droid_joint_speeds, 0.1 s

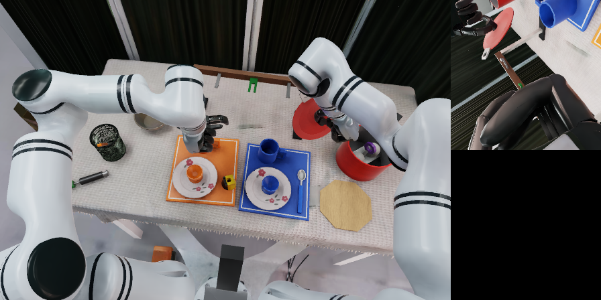R joints 82 -87 55 -57 62 103 -45, 483 -191 176, 64 42 -64, 10 -87 -48, 23, tips -21 101 112, -40 121 135, -37 79 86, -44 88 62, -63 86 55. L joints -73 -80 -65 -101 -74 94 -1, 405 65 215, 69 -64 -34, 10 55 -83, 26, tips 4 94 113, 25 117 141, 24 83 82, 40 84 70, 57 81 61. Camera 5 1 834, 47 7 -88, 15 -99 0

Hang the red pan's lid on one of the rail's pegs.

[-0.25, -0.17, 0.35, -0.39, -0.20, 0.04, 0.79, 1.00, 0.000, 0.000, 0.000, 0.000, 0.000, 0.000, 0.000, 0.000, 0.000, 0.000, 0.000, 0.000, 0.000, 0.000, 0.000, 0.00, 0.00, 0.00, 0.00, 0.00, 0.00, 0.00, 0.70, 0.000, 0.000, 0.000, 0.000, 0.000, 0.000, 0.000, 0.000, 0.000, 0.000, 0.000, 0.000, 0.000, 0.000, 0.000]
